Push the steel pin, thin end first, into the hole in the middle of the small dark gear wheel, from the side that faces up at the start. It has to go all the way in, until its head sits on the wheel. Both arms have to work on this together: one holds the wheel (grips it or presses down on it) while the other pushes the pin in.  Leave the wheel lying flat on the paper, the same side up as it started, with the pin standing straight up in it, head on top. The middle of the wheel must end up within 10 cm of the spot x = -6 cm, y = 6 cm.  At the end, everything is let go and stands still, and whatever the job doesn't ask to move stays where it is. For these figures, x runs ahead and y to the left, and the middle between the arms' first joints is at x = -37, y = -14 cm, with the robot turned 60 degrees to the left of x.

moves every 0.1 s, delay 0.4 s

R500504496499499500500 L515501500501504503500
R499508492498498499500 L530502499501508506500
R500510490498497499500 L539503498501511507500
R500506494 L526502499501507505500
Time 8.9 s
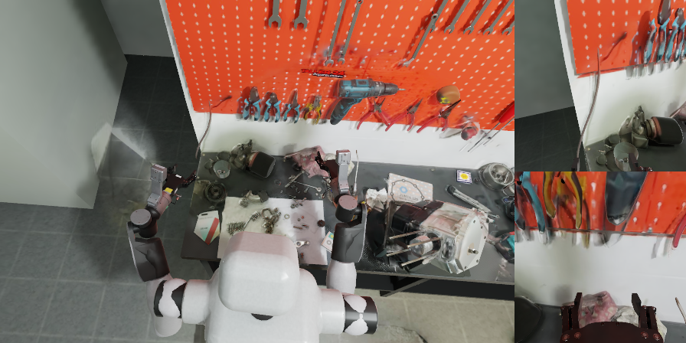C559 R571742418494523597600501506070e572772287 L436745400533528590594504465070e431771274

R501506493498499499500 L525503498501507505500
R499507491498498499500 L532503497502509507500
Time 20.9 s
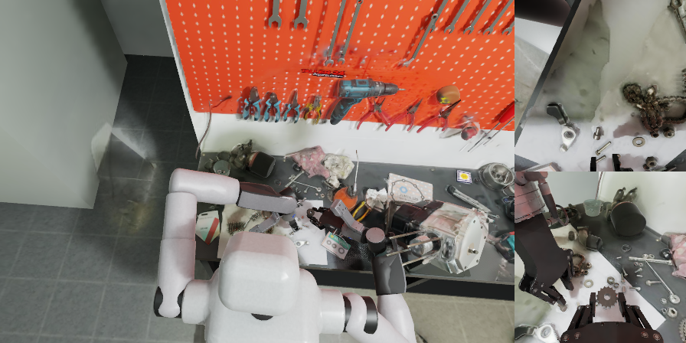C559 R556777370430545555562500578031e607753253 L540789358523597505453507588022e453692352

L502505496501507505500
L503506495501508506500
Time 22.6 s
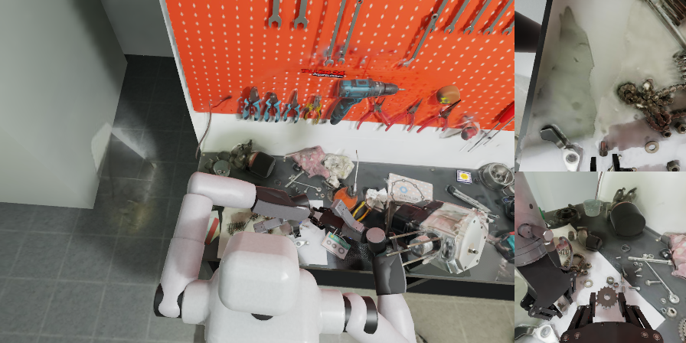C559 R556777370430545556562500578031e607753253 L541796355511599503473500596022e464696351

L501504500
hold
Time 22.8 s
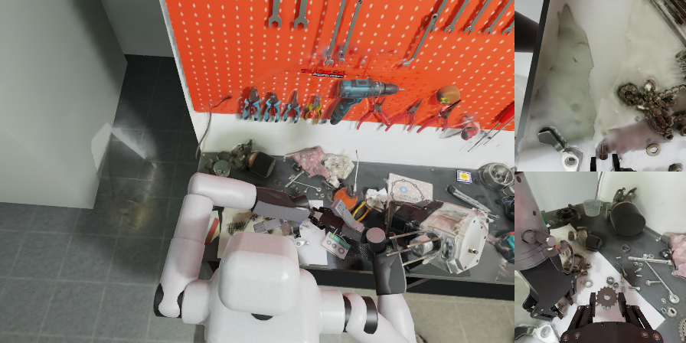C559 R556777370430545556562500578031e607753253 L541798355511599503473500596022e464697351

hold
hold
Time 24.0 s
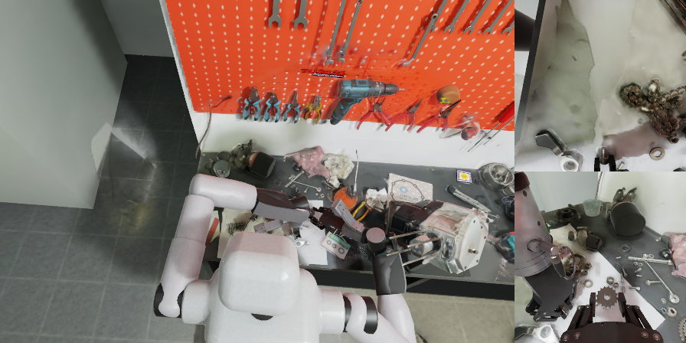C559 R556777370430545556562500578031e607753253 L542800356511599503473500596012e465698351

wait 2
L500488500
L500475500
L492469504501503492490
L484470507501506485490
R486498498501495502490 L476472507500506482504
R471496495502490504490 L478471506500507482500e436485493
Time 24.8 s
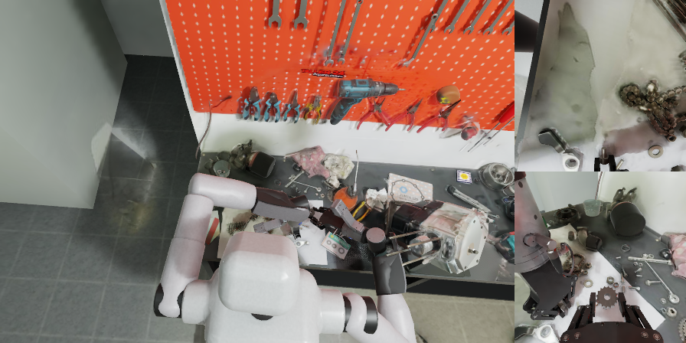C559 R556777370430545555562500578031e607753253 L542797355511599503473500596012e463697351

R478497497502493503490 L485483503500504490500e464486493
R479497497502493503490 L483484505501504490490
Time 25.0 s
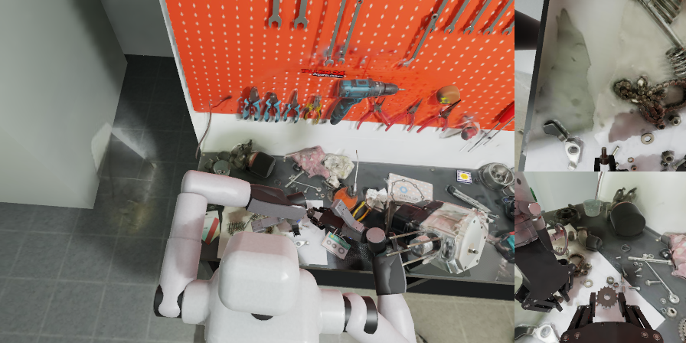C559 R556777370430545555562500578031e607754253 L540791356519598504477501597012e456694352

R471496495502490505490 L481478504500507485490
R479497497501493504490 L483485505500502490504
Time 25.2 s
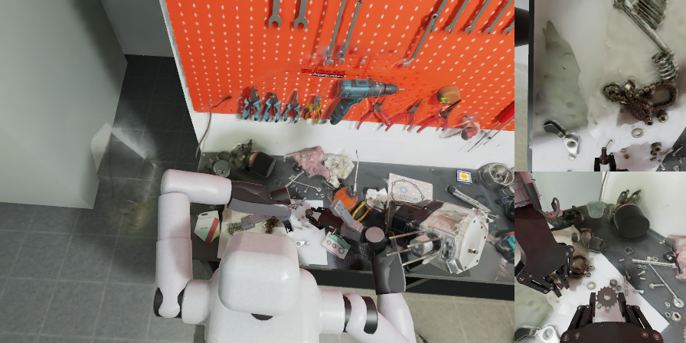C559 R552776369427544553559501581031e607754254 L536785357532595502483503598012e444692351

R479496497502493503490 L483485504500502490500
R471495494502490504490 L480479502500507485500
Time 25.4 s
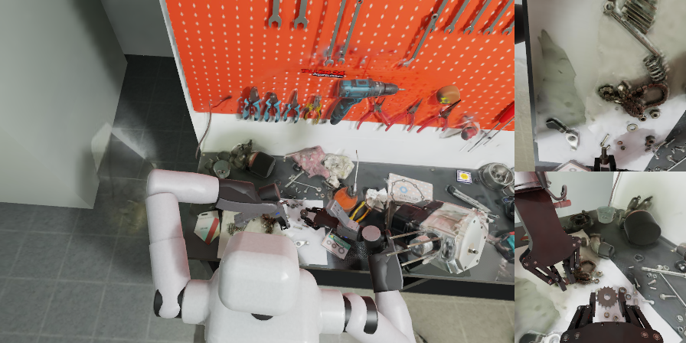C559 R548776368423541549554501584031e607755256 L533781358539592501487504599012e435689349

R466494493502488505490 L472476507501506483490
R467494494503489506490 L472477505501506483490
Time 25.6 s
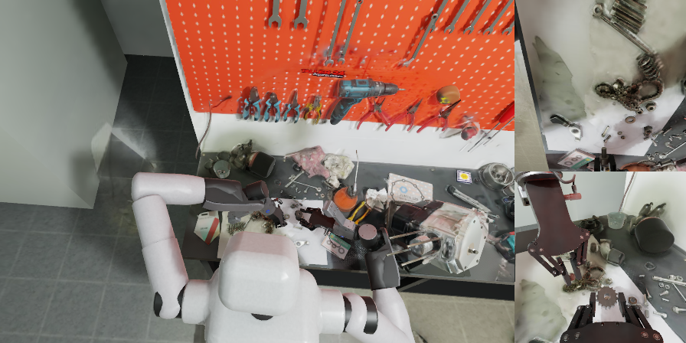C559 R543775367419539544549501587031e607755258 L529777359548588500491505599012e426689347

R470494494503490505490 L473480504500506484504
R474495494502491504490e502500515 L476484504500504486500
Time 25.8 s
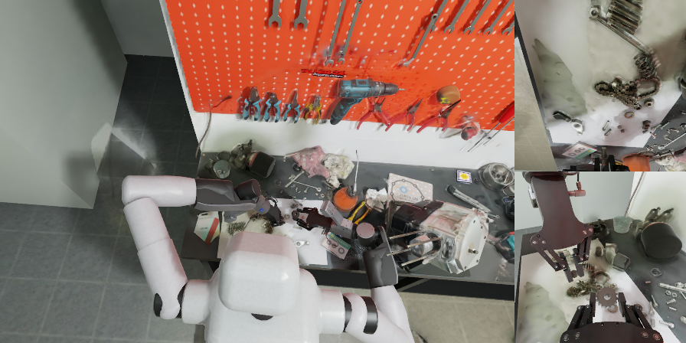C559 R539774366416536540544502590031e606756260 L527773359556583498496505600012e419688344

R479495496502493503490e504498514 L480488504500503489500
R489499498501496501490 L489495502499501495490
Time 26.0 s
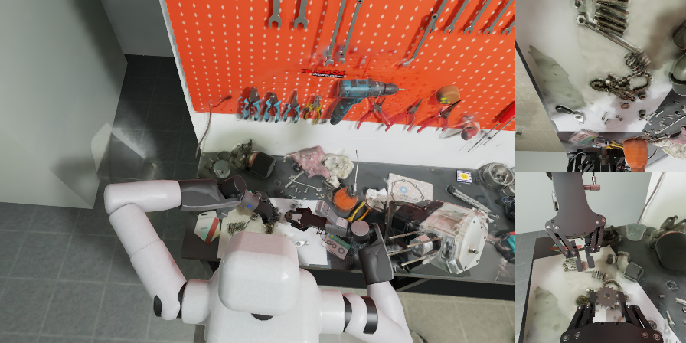C559 R532773365412533534536502593031e605758263 L522768360566575495502504600012e410689338

R491499498501496502490 L491496503500501496490
R490498497501496502490 L491494501500503494504
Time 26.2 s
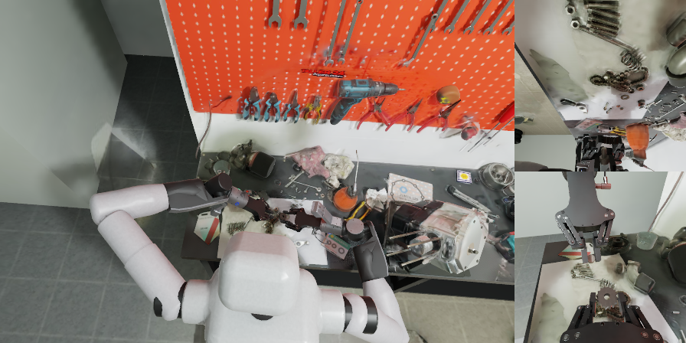C559 R526772363408529528529501596031e604759266 L517763360573567492508503600012e403690333

R489498497501497502490e505496508 L490495503500501494500
R491498498501497502490e507495507 L492497502500501496500
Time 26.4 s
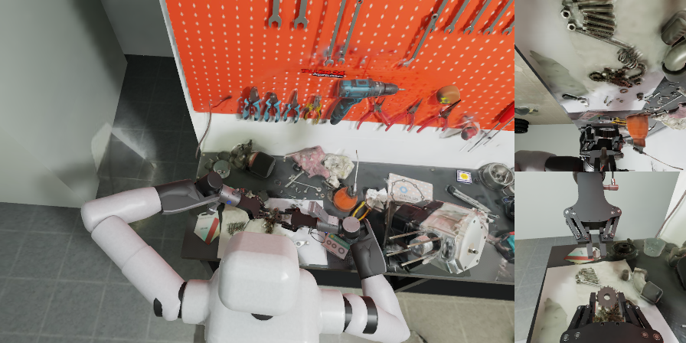C559 R523771362407527524525501597031e605758269 L513761361578562491510503599012e399692329

R494501498500497500490 L493498500499501497490
R494499498500497501490 L494498501499501497490
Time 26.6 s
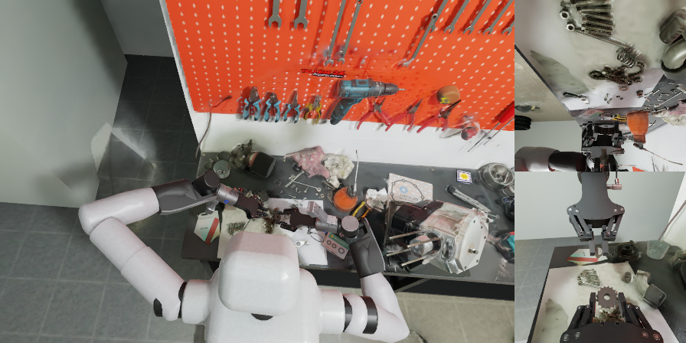C559 R521771362406526522523501597031e605759270 L512759361579560489512502599012e397692328

R493499498 L494498501500501497504
R493499498501498501490 L493497502500501496500
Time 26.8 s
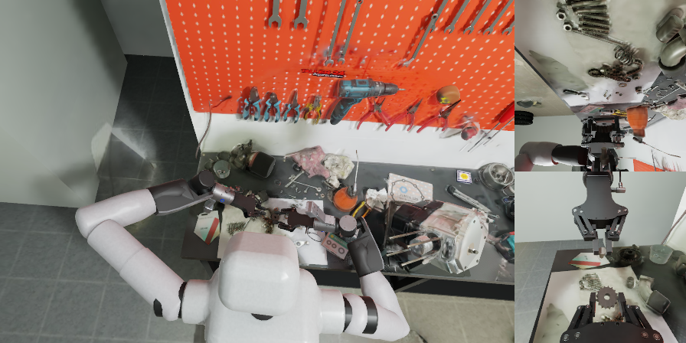C559 R519771362405524520521500598031e606758271 L510758361582557488513501599012e396693326

R494499498e506495506 L495498501
R496499499e506495505 L497501501500500499490
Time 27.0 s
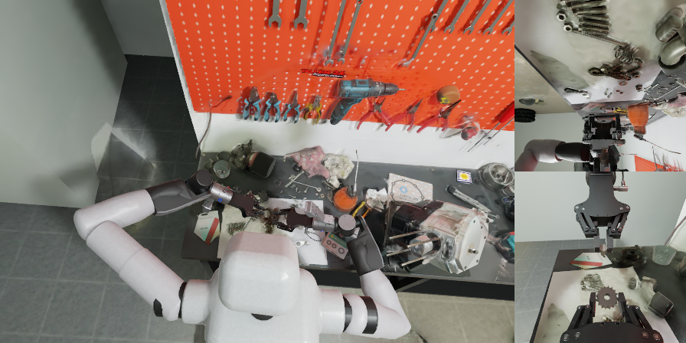C559 R518771361405524518519500598031e606758272 L509757361583555487515501599012e395693325

hold
L499501500500500500504
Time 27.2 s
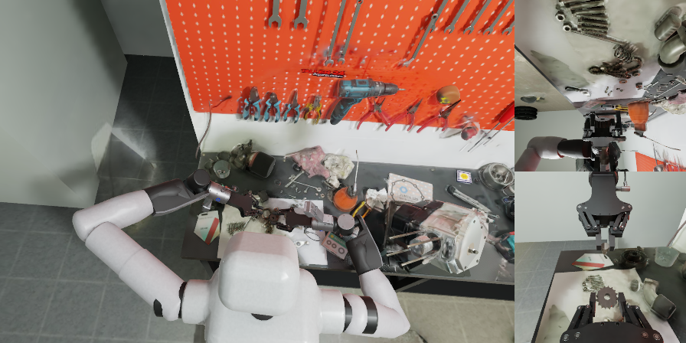C559 R517770361404523517518501598031e606758273 L508756361584553486516500599012e394694325

hold
L514506497499500500490
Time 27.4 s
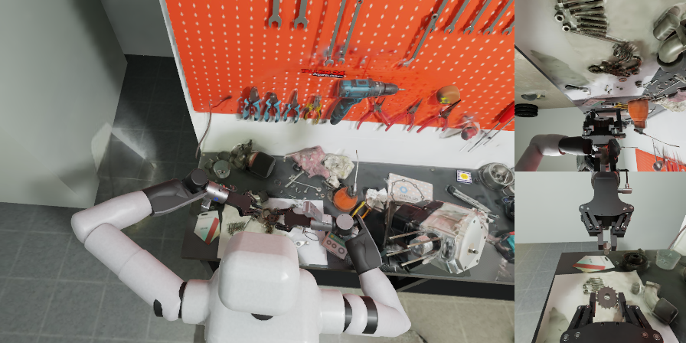C559 R516770361404522517517500599031e607757274 L507756362585551486516500599012e394694324

L525510495
L527510492499501500504
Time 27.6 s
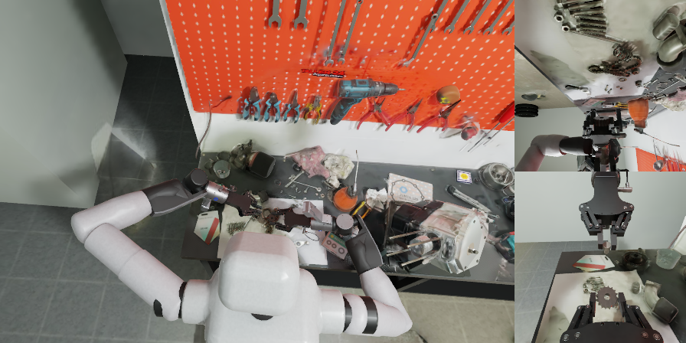C559 R516770361404523517517500599031e607757274 L507756362585551486516500599012e394694324

L523507493
L515504495500501500490
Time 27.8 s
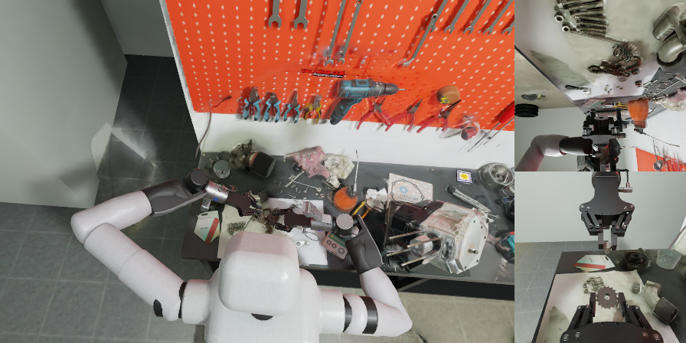C559 R516770361404523516517500599031e607757274 L508756362585551486516500599012e394694325

L511504496
L511505498500500500504
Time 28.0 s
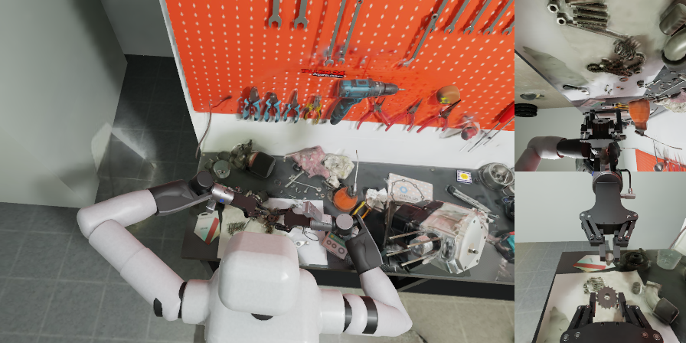C559 R516770360404523516517500599031e607757274 L513758361585551486516500599012e397695328

L511505498
L508504499500500500490
